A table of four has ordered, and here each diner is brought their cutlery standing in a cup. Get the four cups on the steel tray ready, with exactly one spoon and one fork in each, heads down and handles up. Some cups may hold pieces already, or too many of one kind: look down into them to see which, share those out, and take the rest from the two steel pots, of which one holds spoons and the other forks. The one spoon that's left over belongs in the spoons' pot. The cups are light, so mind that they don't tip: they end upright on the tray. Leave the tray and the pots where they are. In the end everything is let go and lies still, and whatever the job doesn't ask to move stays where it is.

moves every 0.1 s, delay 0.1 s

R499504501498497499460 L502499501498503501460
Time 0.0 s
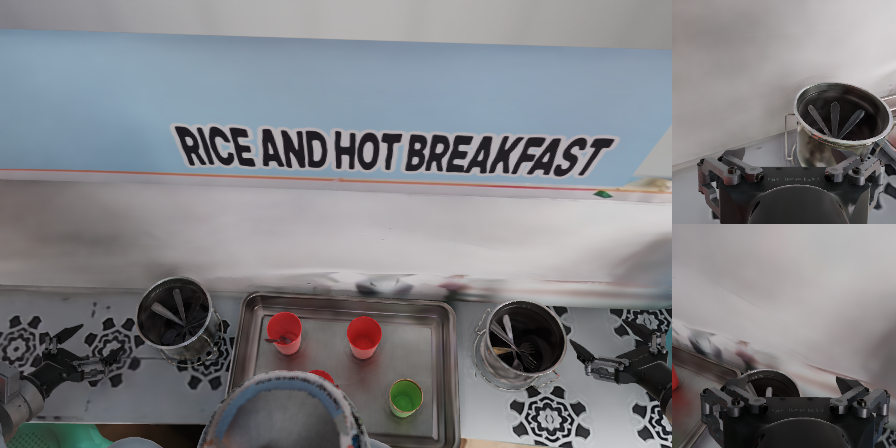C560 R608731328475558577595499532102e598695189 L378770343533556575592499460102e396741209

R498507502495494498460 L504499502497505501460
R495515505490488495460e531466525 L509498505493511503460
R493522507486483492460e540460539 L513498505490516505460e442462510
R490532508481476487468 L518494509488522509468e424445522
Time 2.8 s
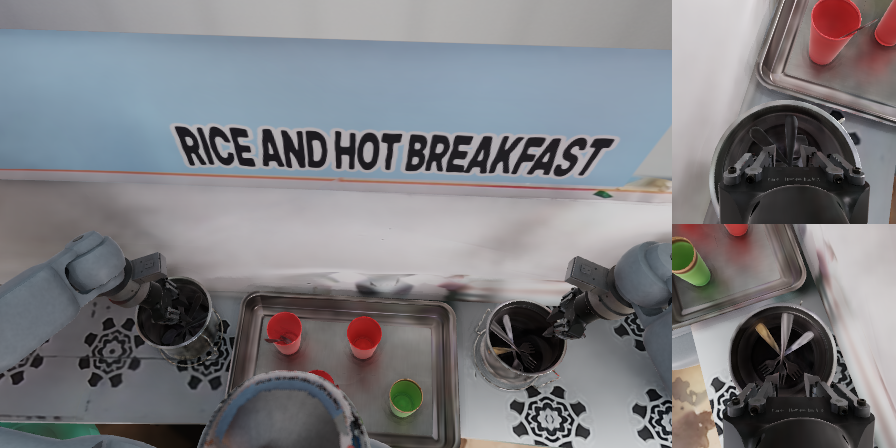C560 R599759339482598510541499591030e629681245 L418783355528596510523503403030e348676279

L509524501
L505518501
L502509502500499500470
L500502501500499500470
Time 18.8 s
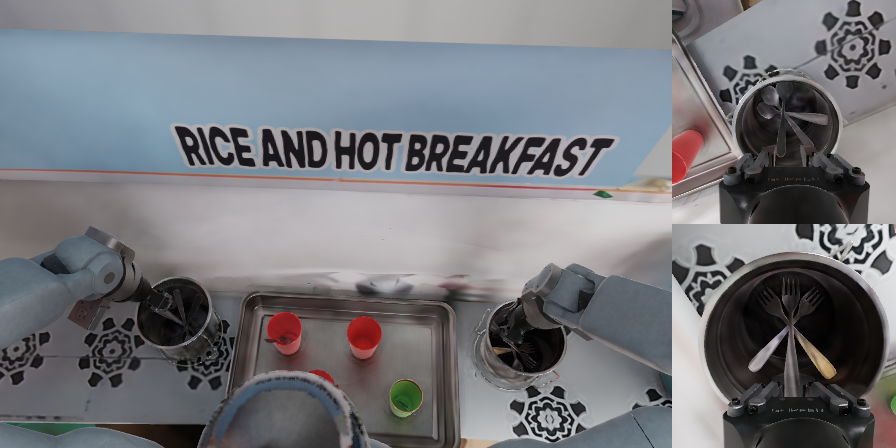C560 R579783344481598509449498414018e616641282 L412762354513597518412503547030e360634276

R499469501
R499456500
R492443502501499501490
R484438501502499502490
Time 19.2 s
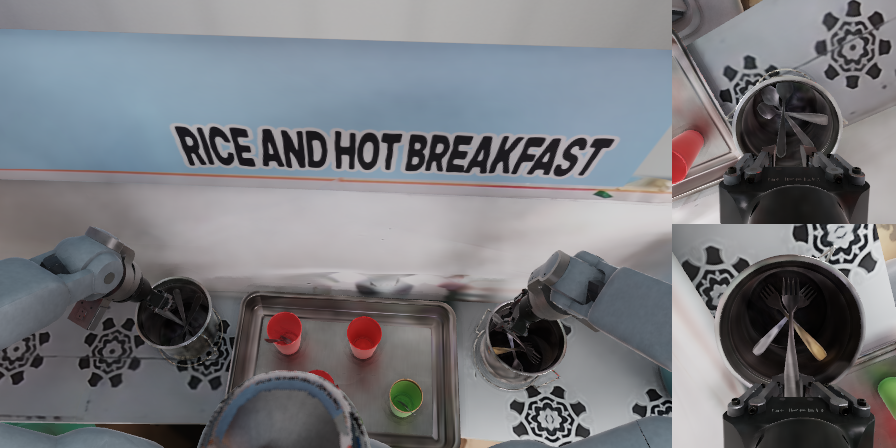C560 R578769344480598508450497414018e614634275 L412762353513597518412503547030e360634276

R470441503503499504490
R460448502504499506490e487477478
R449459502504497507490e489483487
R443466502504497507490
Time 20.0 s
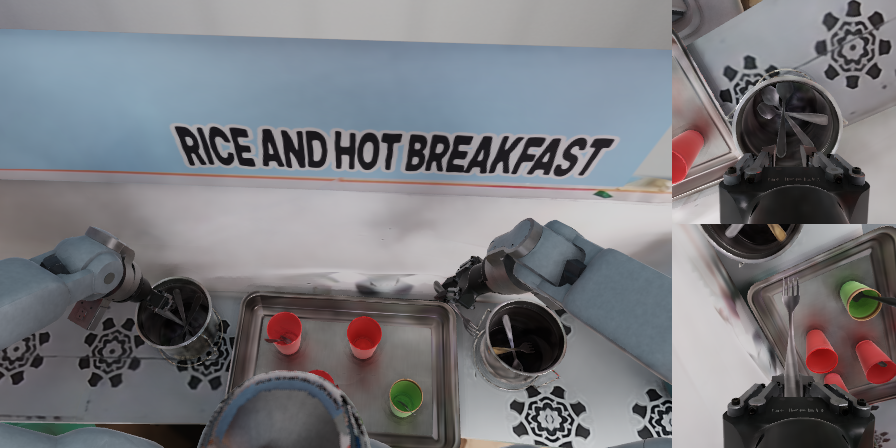C560 R542737347463591518453498412018e608623265 L412762353513597518412503547030e360634276

R434491499504496508490
R433494499504497509490
R433498499503497509490
R433502499503496509490
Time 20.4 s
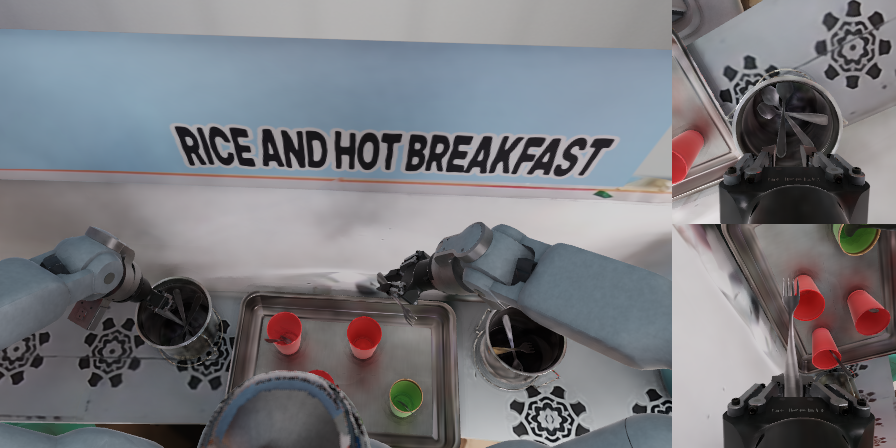C560 R512732350450583523456498410018e602622278 L412762353513597518412503547030e360634276

R433506499503496509490
R433510498503496509490
R434514498503497508490
R435516498503497508490e467521555
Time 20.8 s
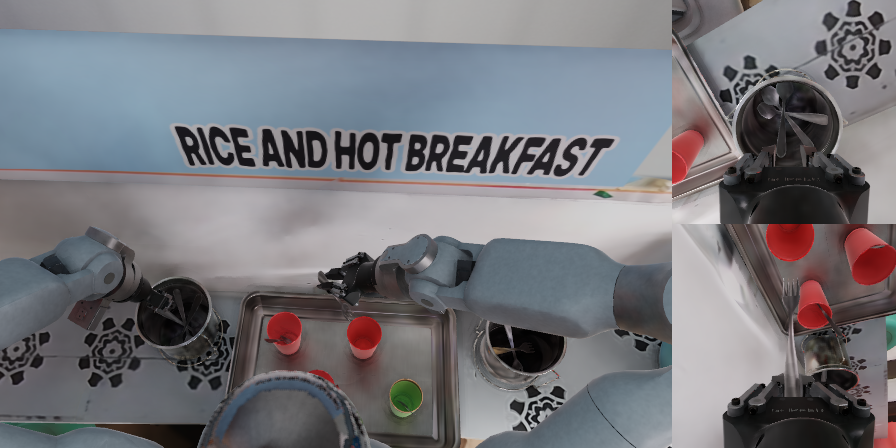C560 R485734352438574526460498408018e593623297 L412762353513597518412503547030e360634276

R442515498502497508490e470525549
R450514499501497507490
R466510501501498505490
R479507501501499503490
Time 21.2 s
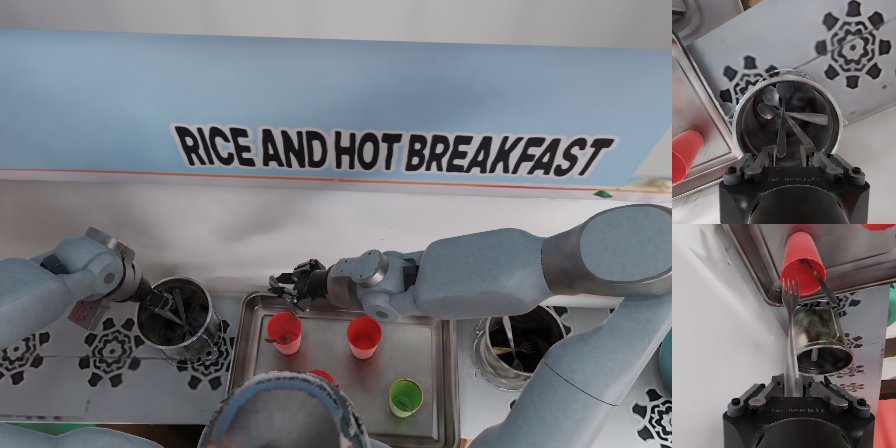C560 R463739352430566526463498407018e582631315 L412762353513597518412503547030e360634276

R491503501
R497501500
hold
hold
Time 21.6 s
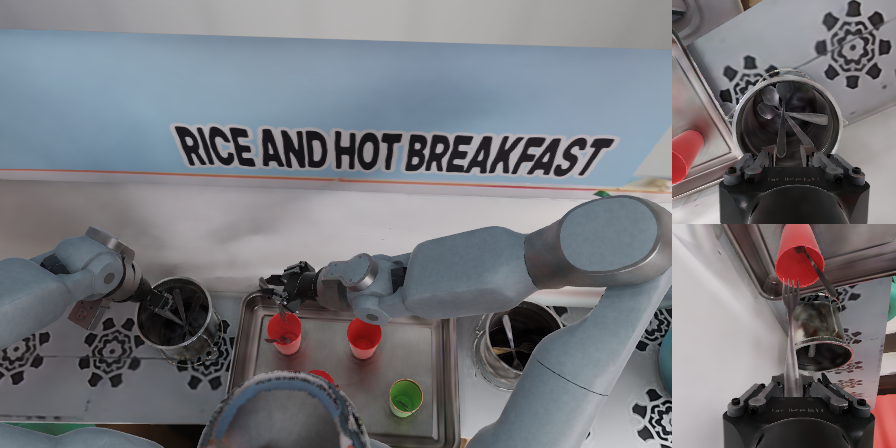C560 R460740352429565526464498407018e578634319 L412762353513597518412503547030e360634276

R500505500501500501490
R501511499501501503490
R503527497
R503538497
R502543499
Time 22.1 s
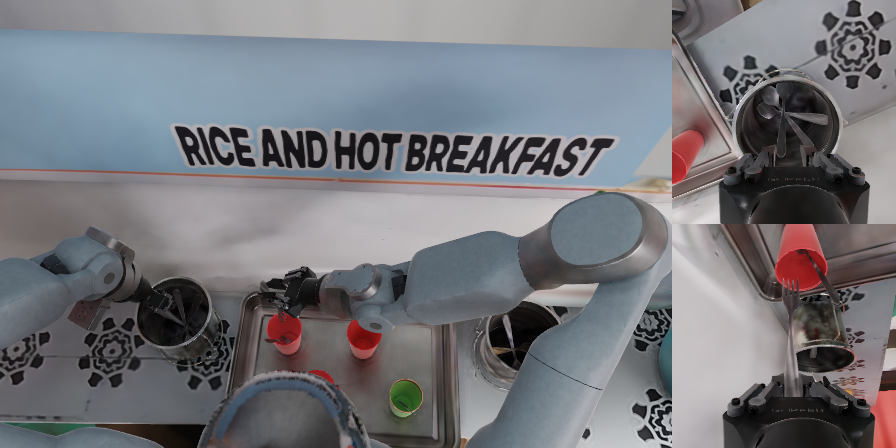C560 R460746352427562528463498407018e578638323 L412762353513597518412503547030e360634276

R502542500e494534520
R502535500e499532515
R502528500
R501520501
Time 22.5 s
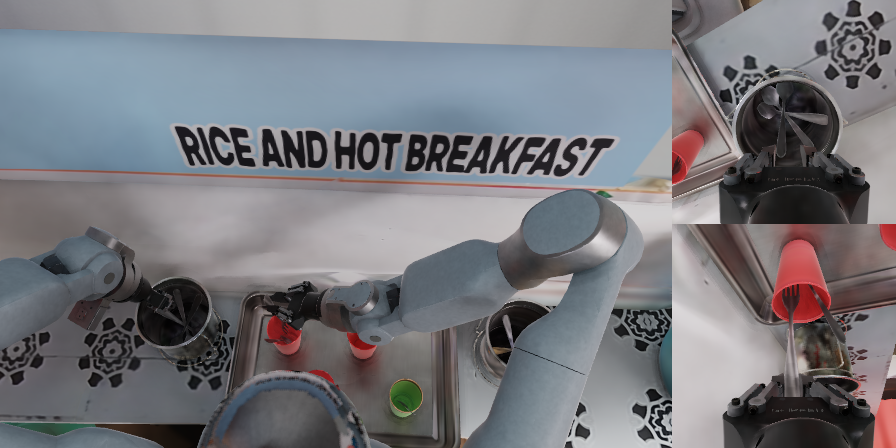C560 R460761352427563527463498407018e575650330 L412762353513597518412503547030e360634276

R501518500
R501510500500500500515e503511503
R502504500500500500515e505507501
R501500501500500500512
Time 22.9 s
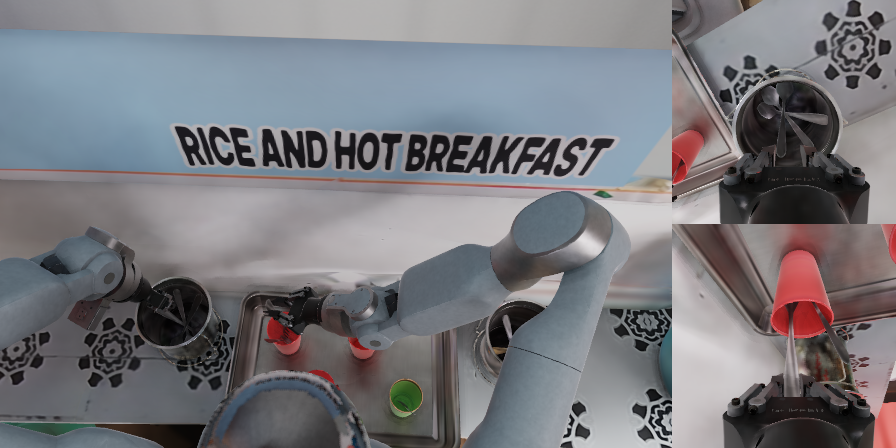C560 R460766352427563527463498407023e575654332 L412762353513597518412503547030e360634276

hold
hold
hold
hold
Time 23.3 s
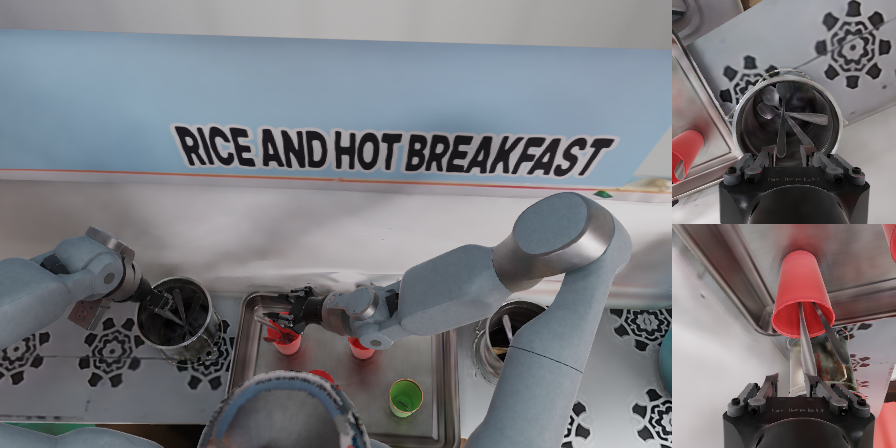C560 R460766352427563527463498407031e575655332 L412762353513597518412503547030e360634276

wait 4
R504493500 L502506502
R507487499 L504511504
R517474495 L507525509500502500500e512494534
R526465491500499499500 L510535515500503500500e518495548
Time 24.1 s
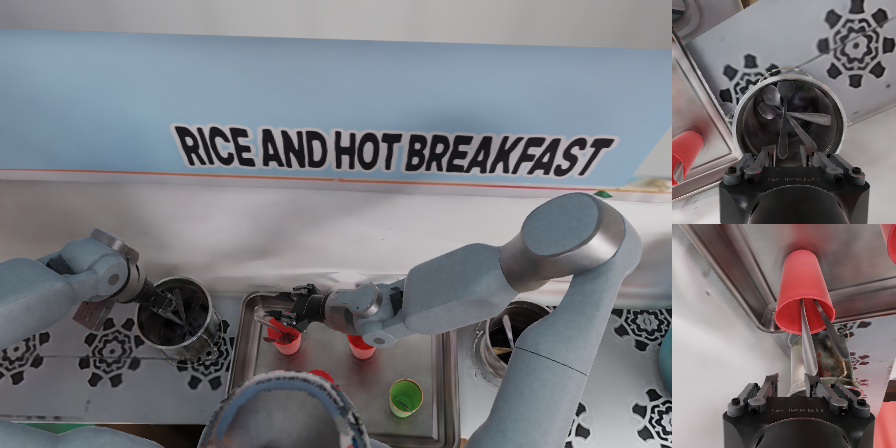C560 R462762352427563527464498407031e579651328 L414766355514597518412503548031e360636281

R539470492499497496500 L509545515499503501500
R548478493498495495500 L510550517500502501500
R560491498498494493500e541479455 L507542513e513517544
R567500499498493490500 L504532509e513511533
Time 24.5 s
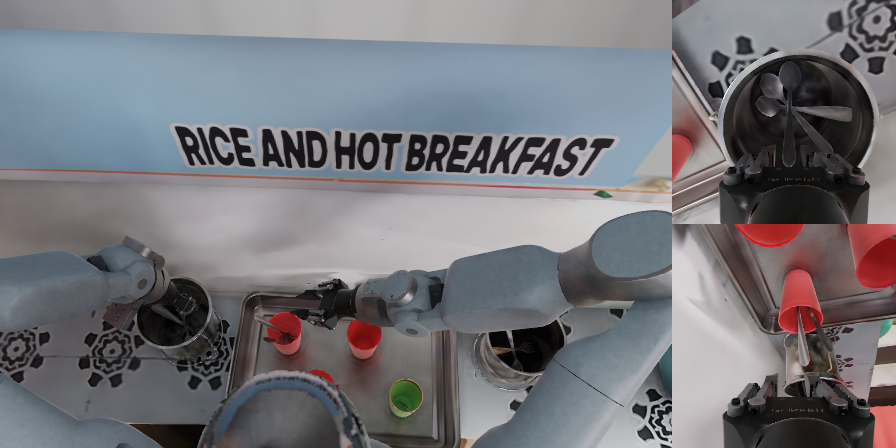C560 R478752347429567520470498405031e592640314 L419783360514597518414503551031e366639299

R571504500498493489500 L501522507
R572503501499492490500 L500516504
R573503502499492490500 L500508504500501500470
R572503502499492489500 L500503503500501500470
